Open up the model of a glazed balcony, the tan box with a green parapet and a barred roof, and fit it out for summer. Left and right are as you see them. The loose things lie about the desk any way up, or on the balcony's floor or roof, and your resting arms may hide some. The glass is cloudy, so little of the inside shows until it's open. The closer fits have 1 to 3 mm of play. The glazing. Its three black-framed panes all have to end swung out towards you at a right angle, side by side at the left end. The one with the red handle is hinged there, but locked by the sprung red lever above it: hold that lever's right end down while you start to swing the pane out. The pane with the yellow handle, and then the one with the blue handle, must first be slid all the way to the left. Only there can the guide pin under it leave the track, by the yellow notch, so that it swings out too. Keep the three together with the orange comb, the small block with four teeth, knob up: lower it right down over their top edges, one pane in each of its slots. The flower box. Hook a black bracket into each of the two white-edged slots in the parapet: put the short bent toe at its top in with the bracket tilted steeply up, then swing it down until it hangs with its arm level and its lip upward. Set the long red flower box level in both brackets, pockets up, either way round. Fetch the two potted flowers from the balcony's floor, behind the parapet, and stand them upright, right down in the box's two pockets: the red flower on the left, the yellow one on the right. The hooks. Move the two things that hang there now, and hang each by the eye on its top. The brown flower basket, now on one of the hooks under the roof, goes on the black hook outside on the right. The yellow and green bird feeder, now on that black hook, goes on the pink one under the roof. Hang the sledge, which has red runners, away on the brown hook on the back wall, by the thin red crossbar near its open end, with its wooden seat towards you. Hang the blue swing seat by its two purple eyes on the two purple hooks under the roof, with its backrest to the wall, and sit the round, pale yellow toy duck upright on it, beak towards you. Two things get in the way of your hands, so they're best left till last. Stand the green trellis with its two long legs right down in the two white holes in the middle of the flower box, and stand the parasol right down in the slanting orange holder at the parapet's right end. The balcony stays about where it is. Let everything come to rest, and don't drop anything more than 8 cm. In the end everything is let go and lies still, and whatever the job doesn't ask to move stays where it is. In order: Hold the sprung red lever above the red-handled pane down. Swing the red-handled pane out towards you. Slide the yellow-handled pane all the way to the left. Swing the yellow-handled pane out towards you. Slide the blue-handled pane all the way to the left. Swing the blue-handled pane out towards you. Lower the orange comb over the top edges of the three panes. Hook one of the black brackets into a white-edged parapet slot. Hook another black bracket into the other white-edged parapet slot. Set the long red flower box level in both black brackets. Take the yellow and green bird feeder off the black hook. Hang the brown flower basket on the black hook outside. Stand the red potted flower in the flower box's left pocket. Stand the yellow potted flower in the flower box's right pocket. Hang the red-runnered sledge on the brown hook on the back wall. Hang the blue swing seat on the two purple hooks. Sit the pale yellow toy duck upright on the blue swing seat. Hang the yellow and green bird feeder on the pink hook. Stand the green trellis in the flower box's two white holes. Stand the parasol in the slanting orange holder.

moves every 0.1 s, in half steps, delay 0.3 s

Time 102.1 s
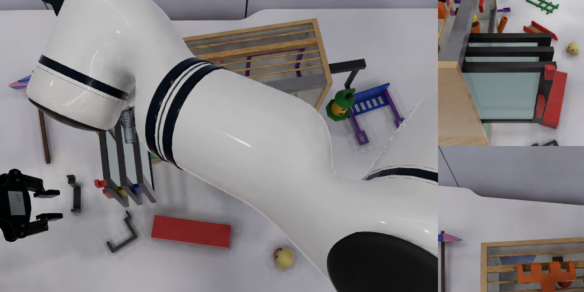C572 R476647317492592539599502517029e525553260 L445672283555582515522503402026e387568232

hold
hold
R502502502
R502506502
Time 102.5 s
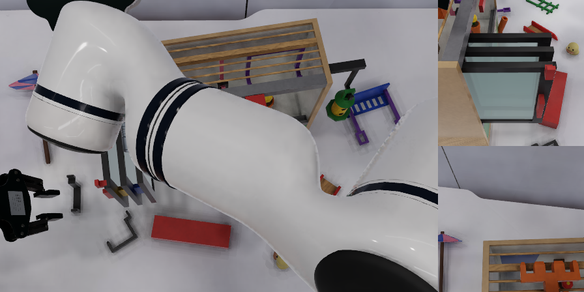C572 R475648317492591541598500519029e524553259 L445672283555582515522503402026e387568232

R502510504
R502510504
R501512506
R501514508
R501516508
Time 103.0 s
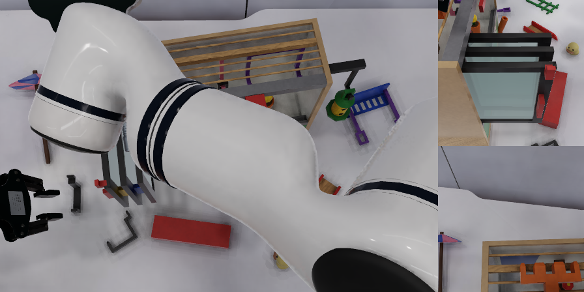C572 R475649318492591541598500519029e524554259 L445672283555582515522503402026e387568232

R499516508
R499516506
R499514506
R502508504
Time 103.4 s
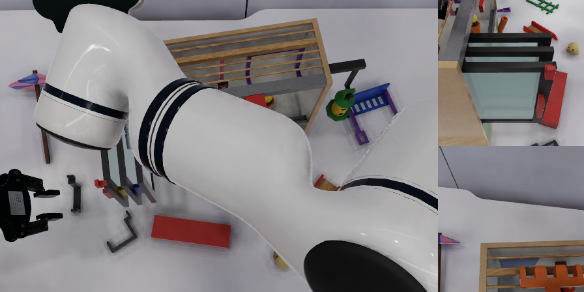C572 R475652319492591541598500519029e523556260 L445672283555582515522503402026e387568232

R502504502
R502502500500502500478
R502502500500502500478
R500500500500500500487
